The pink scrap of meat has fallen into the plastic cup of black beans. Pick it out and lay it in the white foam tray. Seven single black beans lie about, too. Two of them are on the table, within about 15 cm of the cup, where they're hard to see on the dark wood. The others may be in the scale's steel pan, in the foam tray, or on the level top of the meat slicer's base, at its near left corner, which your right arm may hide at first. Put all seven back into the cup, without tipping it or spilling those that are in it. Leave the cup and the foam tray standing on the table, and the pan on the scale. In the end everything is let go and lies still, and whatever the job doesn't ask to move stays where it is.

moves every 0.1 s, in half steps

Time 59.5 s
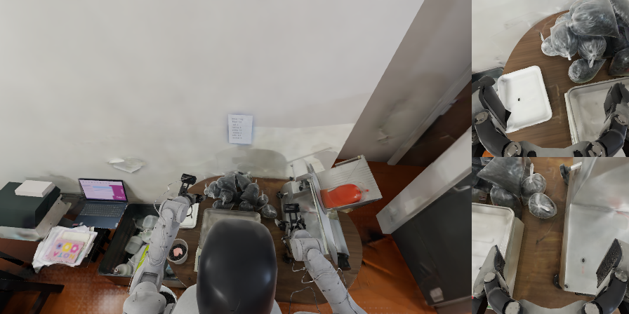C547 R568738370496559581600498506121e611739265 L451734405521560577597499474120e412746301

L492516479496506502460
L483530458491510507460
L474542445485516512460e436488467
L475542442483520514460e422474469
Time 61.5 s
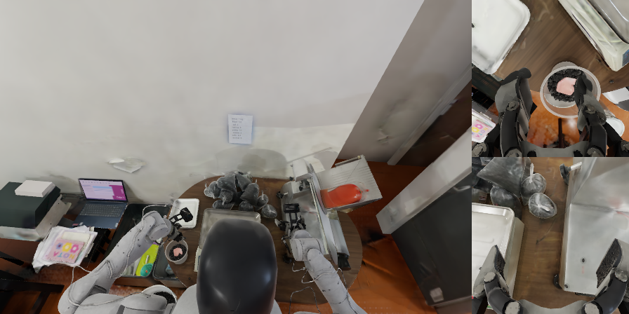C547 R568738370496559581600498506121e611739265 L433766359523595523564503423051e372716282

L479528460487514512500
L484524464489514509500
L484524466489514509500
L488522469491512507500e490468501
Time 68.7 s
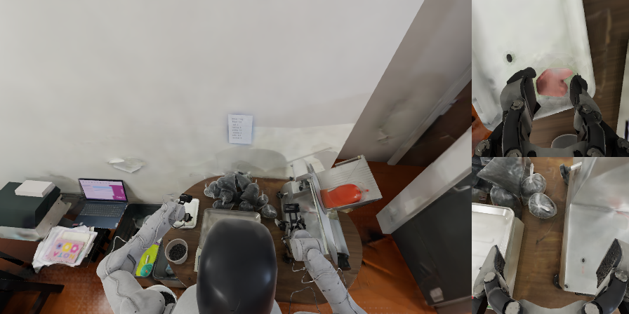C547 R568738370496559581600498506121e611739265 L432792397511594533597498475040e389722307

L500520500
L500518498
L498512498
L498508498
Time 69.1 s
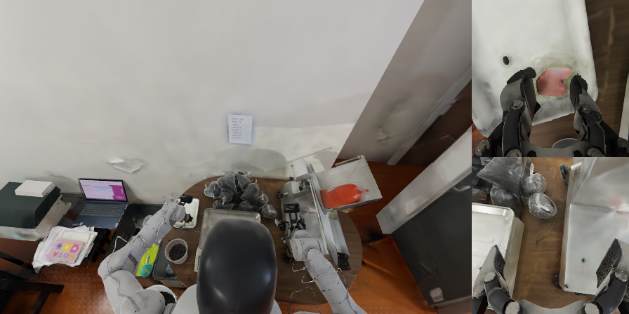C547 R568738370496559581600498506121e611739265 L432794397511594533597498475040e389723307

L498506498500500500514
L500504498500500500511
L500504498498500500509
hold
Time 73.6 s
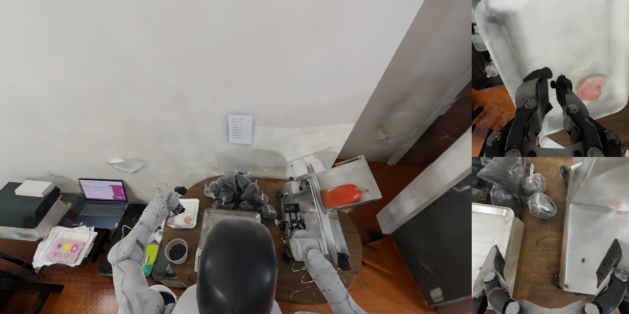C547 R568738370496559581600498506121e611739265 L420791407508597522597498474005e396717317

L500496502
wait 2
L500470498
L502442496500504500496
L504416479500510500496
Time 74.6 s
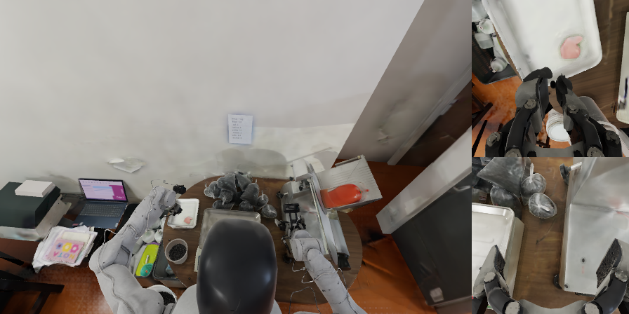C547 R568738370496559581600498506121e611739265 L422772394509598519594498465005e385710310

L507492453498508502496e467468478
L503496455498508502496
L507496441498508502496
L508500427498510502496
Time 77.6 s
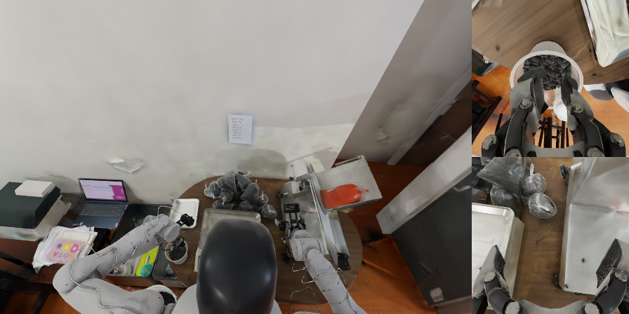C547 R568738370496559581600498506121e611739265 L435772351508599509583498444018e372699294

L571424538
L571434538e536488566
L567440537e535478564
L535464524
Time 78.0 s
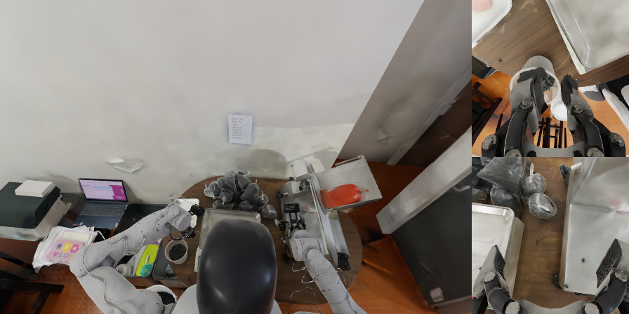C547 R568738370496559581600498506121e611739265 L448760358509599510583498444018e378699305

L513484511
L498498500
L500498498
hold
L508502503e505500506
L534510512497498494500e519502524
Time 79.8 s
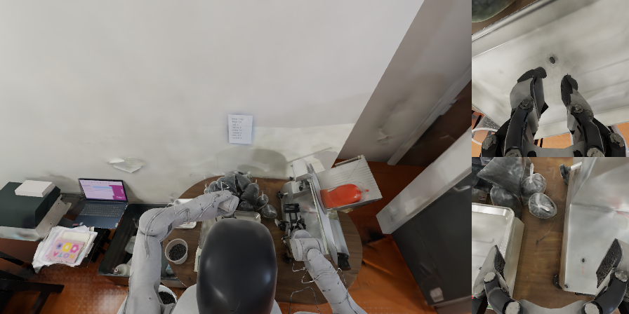C547 R568738370496559581600498506121e611739265 L495770381506599510591498458018e425690336

hold
hold
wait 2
L505514511
L512530521
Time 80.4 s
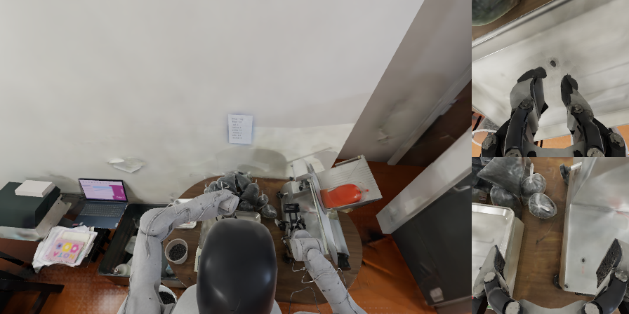C547 R568738370496559581600498506121e611739265 L496770383507599511591498458018e426690336

L510538517
L505538508
L500526504
L500518500
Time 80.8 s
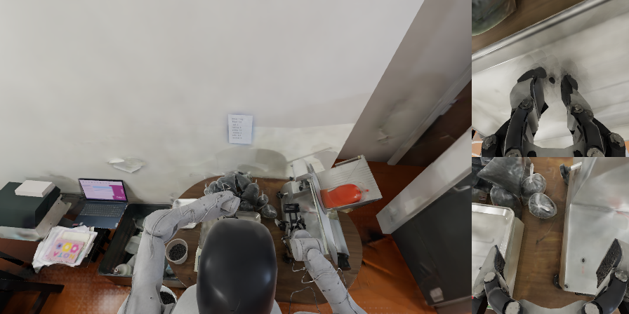C547 R568738370496559581600498506121e611739265 L497776384507599511591498459018e429693336

L498508500500500500482
L498506498500500500482
L500504500500500500491
L500504500500500500495
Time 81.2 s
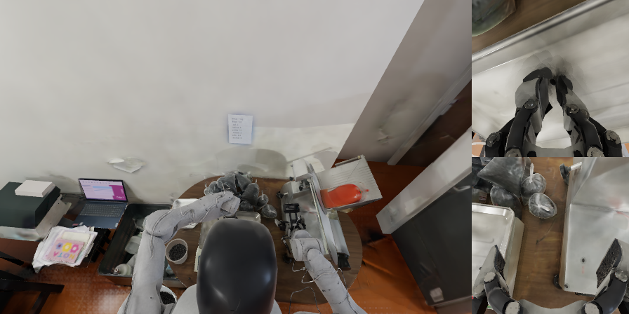C547 R568738370496559581600498506121e611739265 L497776384507599511591498459006e429693336

L498504498500500500495
L498504498498500500495
L498478498
L496454498
L500458502
L503480506
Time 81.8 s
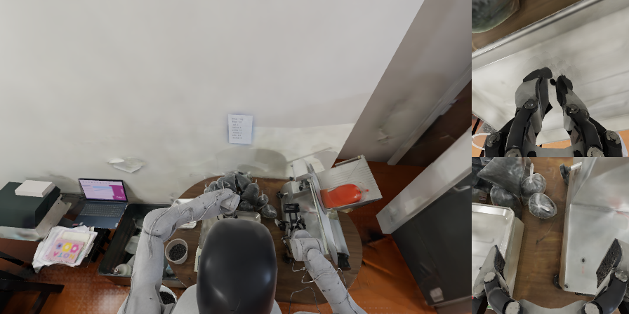C547 R568738370496559581600498506121e611739265 L497771384507599510591498459006e428691336

L500496500
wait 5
L483480492
L466462484
L449466478500500500495
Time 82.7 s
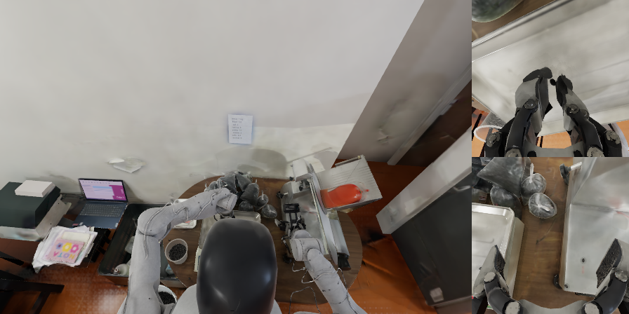C547 R568738370496559581600498506121e611739265 L492767382506599510591498459006e422688335

L442478470498500502495
L438486467
L438488467498502500495e441470478
L436492465496502500495e441470476
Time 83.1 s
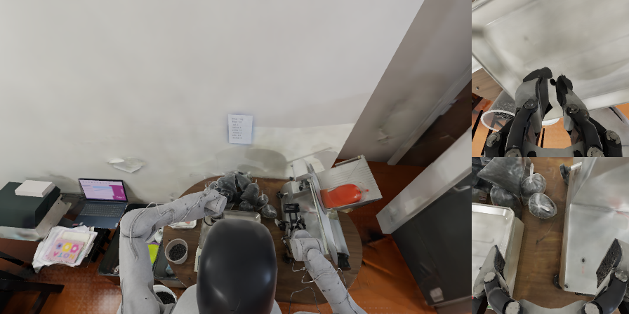C547 R568738370496559581600498506121e611739265 L480764375506600507591498459006e410684332

L432494467
L457496479
L457498479498500502495
L446498472
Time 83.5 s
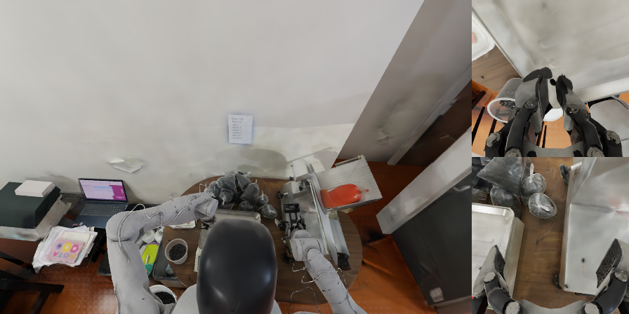C547 R568738370496559581600498506121e611739265 L470763370505600506591498458006e401681327

L432500467
L457500479498500502495
L457502479e471482477
L447502474e460482466
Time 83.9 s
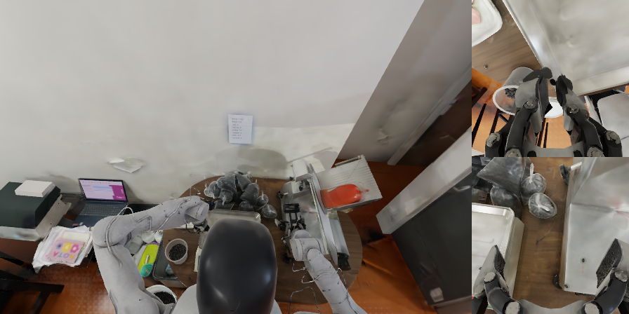C547 R568738370496559581600498506121e611739265 L459764364504600505591498459006e393679321

L430502468498500502495
L457502479
L457506479498500500495
L447510474
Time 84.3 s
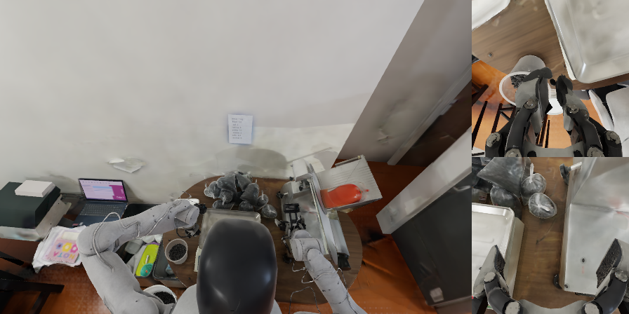C547 R568738370496559581600498506121e611739265 L449764359504600503591498458006e385679314

L432514467496498502495
L459510476
L462518480
L451528477
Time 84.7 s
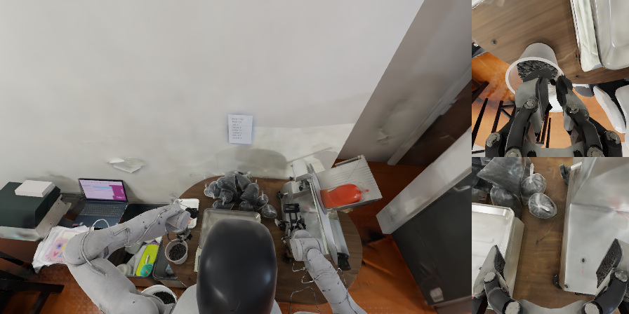C547 R568738370496559581600498506121e611739265 L441767355503600502591498458006e379680308

L440536469496500502495e471504459
L463526476e485498477
L474530487
L477538493
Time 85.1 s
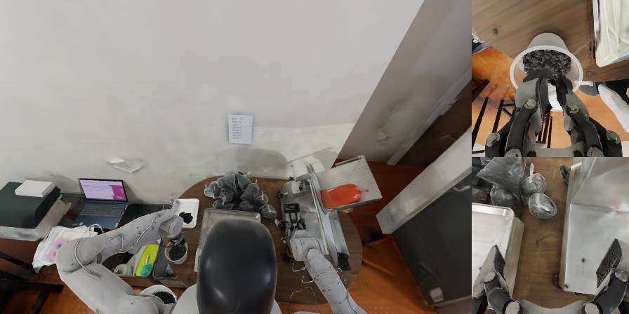C547 R568738370496559581600498506121e611739265 L432774350502600501591499458006e375681302

L474544485496498500495
L478536486
L487522493
L494520497
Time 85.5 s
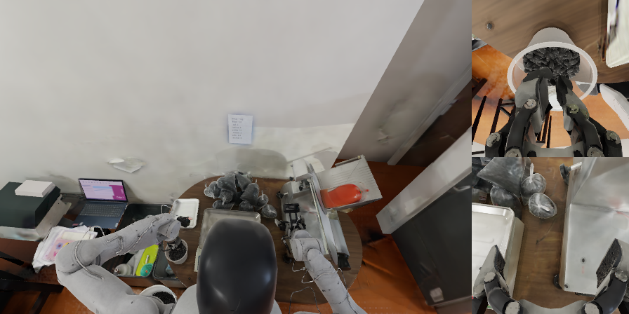C547 R568738370496559581600498506121e611739265 L429779348502600499591498459006e374682301

L496522498
L496522496
L496520498
L496518498
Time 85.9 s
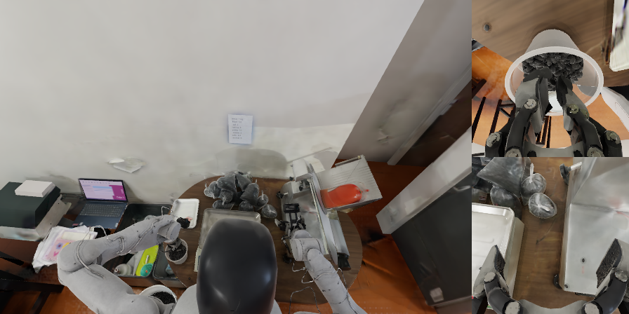C547 R568738370496559581600498506121e611739265 L428783348502600499591498459006e375683302

L496518498
L498518498
L498514500
L498508500500502502514
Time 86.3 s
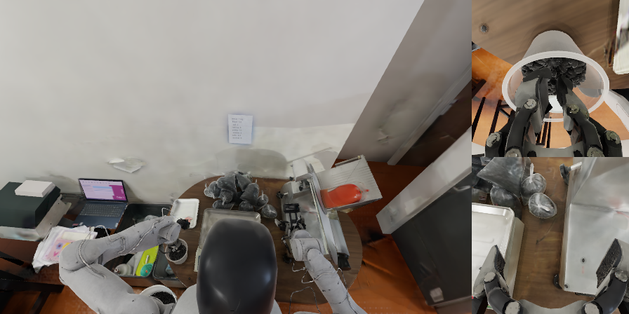C547 R568738370496559581600498506121e611739265 L428785348502600499591498459007e375684302

L498504500500502502514
L500502498500500500511
hold
hold
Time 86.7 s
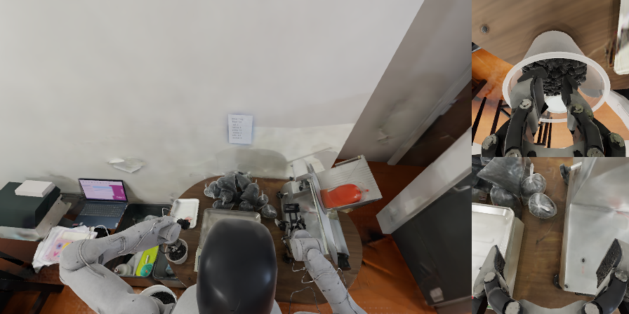C547 R568738370496559581600498506121e611739265 L428785348502600499591498459018e375684302

hold
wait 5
L502474498502506500500
L502448496502512498500
L512428485507522493500
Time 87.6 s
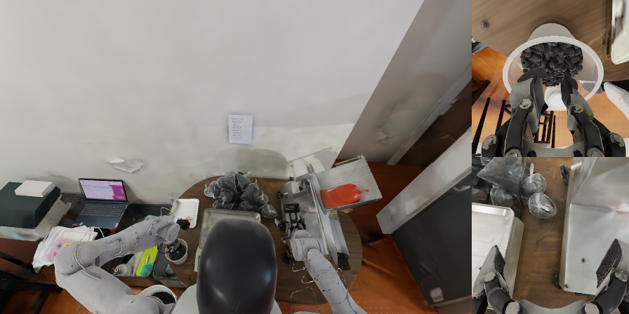C547 R568738370496559581600498506121e611739265 L428780346503600500588498453018e373683298

L519420470511530491500
L528446448509530491500
L532476442509526493500
L529492440505522493500
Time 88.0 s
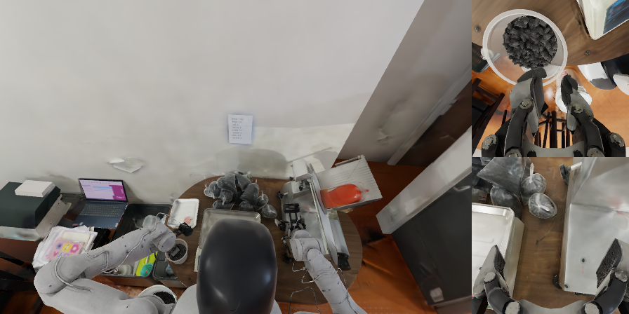C547 R568738370496559581600498506121e611739265 L433771336508600505577496437018e368683287

L527506441505522493500
L528520443507524493500
L527526439503524494500
L522540445503522494500
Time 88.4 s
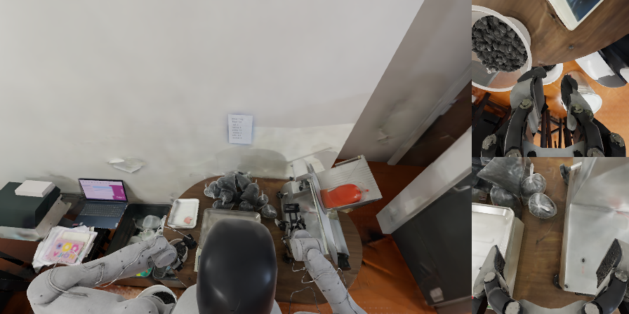C547 R568738370496559581600498506121e611739265 L438775325514599508565497424018e366686281

L519552454503524494500
L515556454502522496500
L510554467502520496500
L507552477502518496500
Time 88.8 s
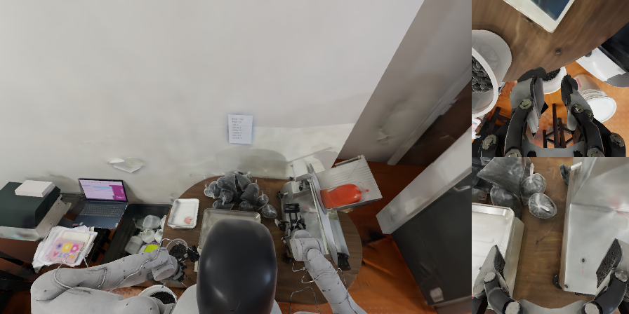C547 R568738370496559581600498506121e611739265 L441785319519598510553498415018e366687281

L500546486502514498500
L501538488500512498500
L501522492500508500500
L500518496
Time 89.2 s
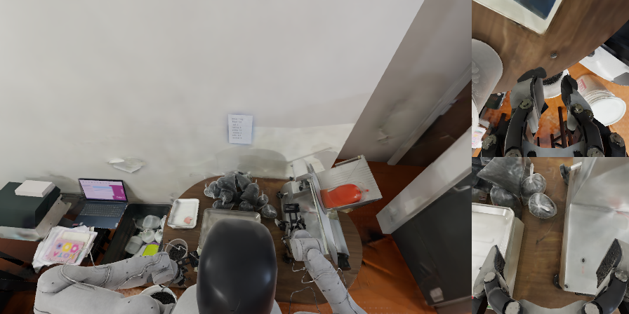C547 R568738370496559581600498506121e611739265 L442791317521597509547498412018e367688284

L500518498500504498500
L498520498
L498518498500504500500
L498516498
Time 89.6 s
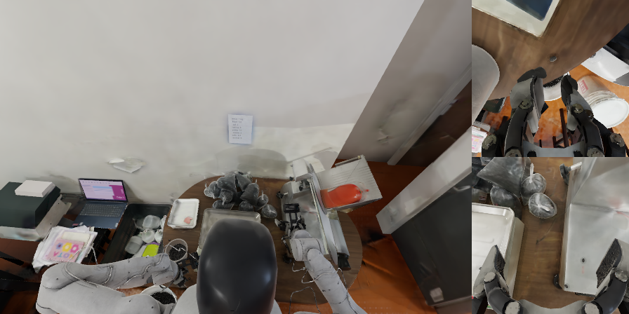C547 R568738370496559581600498506121e611739265 L442795317522597509545498411018e367688286

L498516498500504500500
L498516498
L500510498
hold
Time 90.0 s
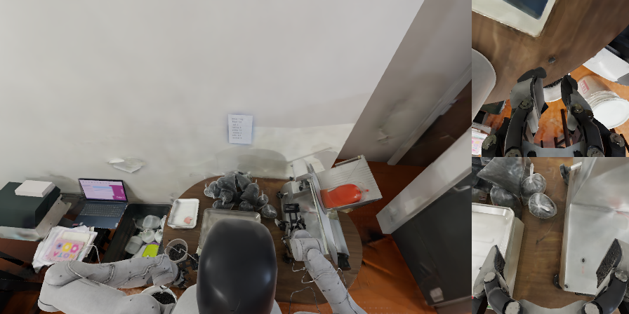C547 R568738370496559581600498506121e611739265 L442797316523597509543498410018e368689288

hold
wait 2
L513514507
L526530513
L521534510
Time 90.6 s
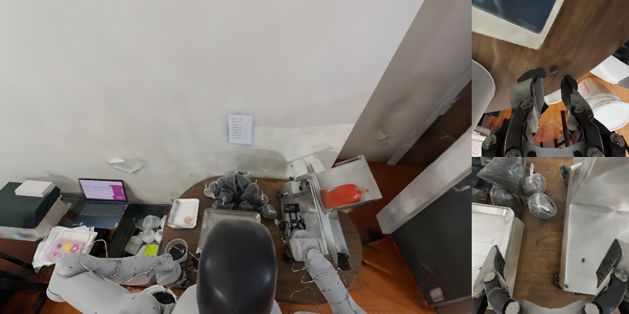C547 R568738370496559581600498506121e611739265 L445801318523597509543498410018e371690294

L513532505
L504522500
L502514500
L500506500500500500482
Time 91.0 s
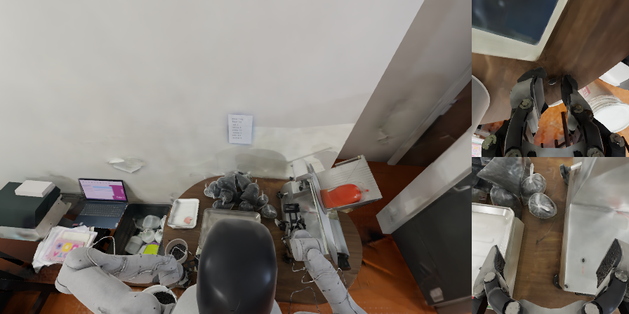C547 R568738370496559581600498506121e611739265 L445805318522597509543498410014e373691299

L500502500500500500482
L500500500500500500491
L500500500500500500493
L500500502502500500493
L500500502500500500493
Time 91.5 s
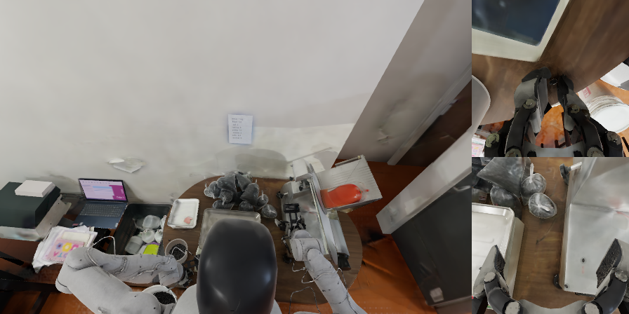C547 R568738370496559581600498506121e611739265 L446805319523597509543498410008e373691299

L500476500
L500452500
L503462506
L503484506
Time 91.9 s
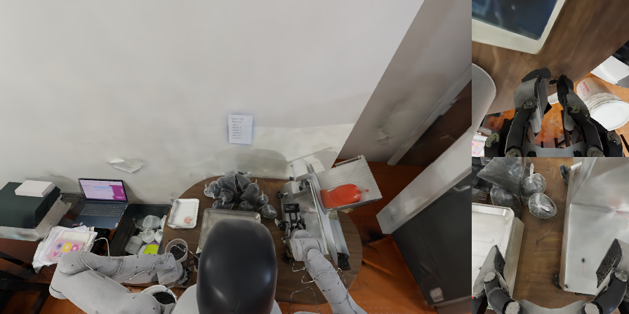C547 R568738370496559581600498506121e611739265 L445799318522597508543498410008e371689295

L500496502
hold
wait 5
L500476502500498502493
L498452502498496502493
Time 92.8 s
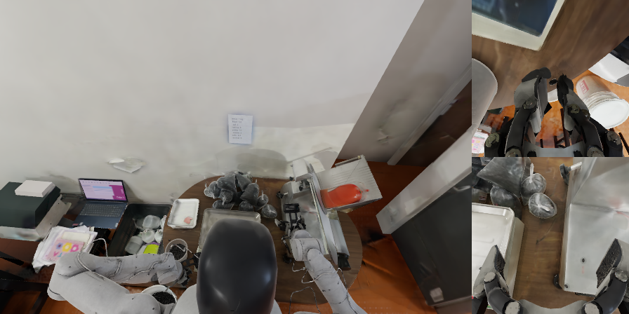C547 R568738370496559581600498506121e611739265 L445796318521597508544498410008e370688293

L497426512496490504493
L492412521497484508493
L484408540497482508493
L474412551497482508493
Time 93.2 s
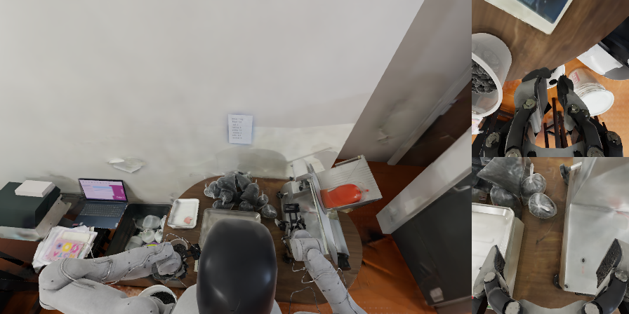C547 R568738370496559581600498506121e611739265 L443782320515599504552495415008e368685288

L465436564499482510493
L461460567499484508493
L464474558497488506493
L463490561497488508493
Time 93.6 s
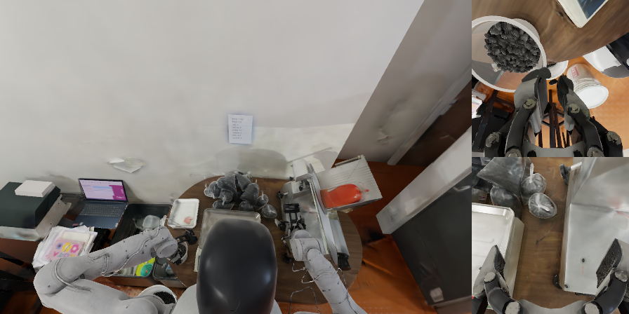C547 R568738370496559581600498506121e611739265 L434772333508600502563497422008e369683289

L459504563497486508493
L462510555497486508493
L470534542495486509493
L477556531495488507493
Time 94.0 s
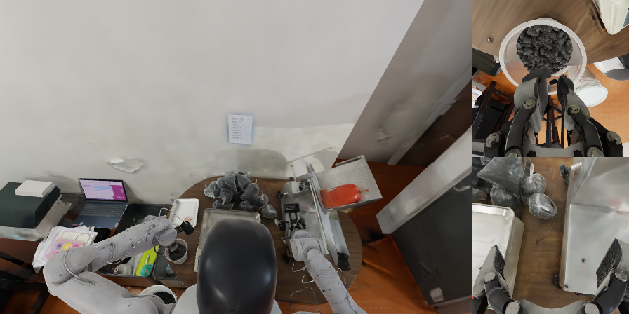C547 R568738370496559581600498506121e611739265 L428776343503600501570499428008e371682295

L483546514494492505493
L490542503
L498548502
L496536498498500502514
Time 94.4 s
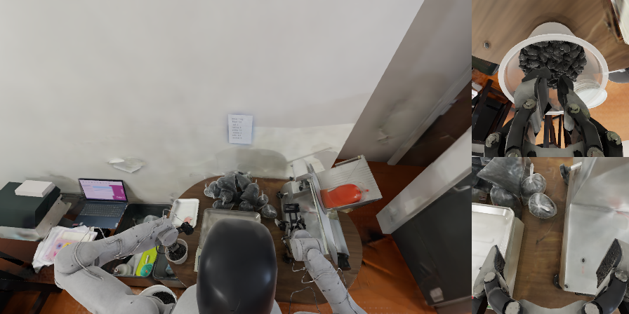C547 R568738370496559581600498506121e611739265 L427784345501600499571498430009e374683300

L498516496498500502512
L498504498500500500509
hold
hold
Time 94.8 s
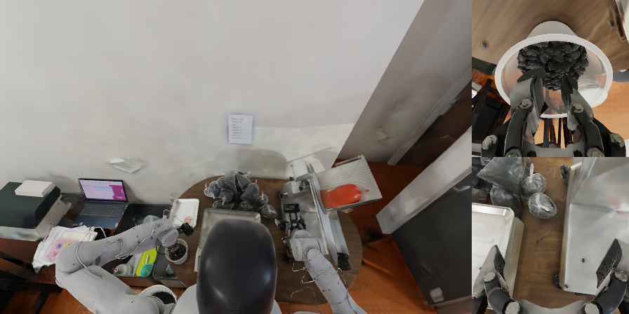C547 R568738370496559581600498506121e611739265 L426785345501600499572498430018e374683300

hold
L498476502
L494448505
L484424522
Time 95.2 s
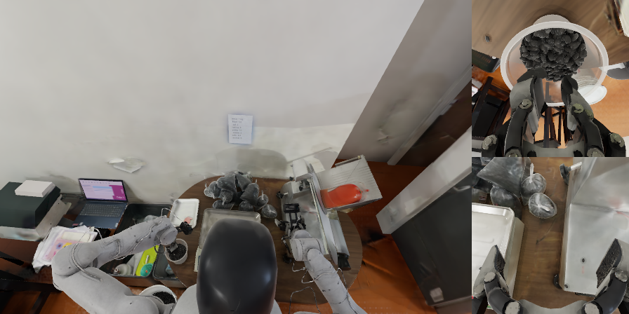C547 R568738370496559581600498506121e611739265 L425779345501600497571498430018e373682298

L475418531
L465420542
L457422549
L452432552
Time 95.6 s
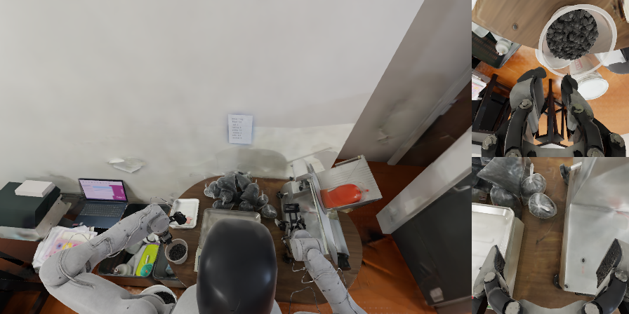C547 R568738370496559581600498506121e611739265 L419766350501600497571498429018e371680293

L453442550
L471468529
L491486513
L500496502
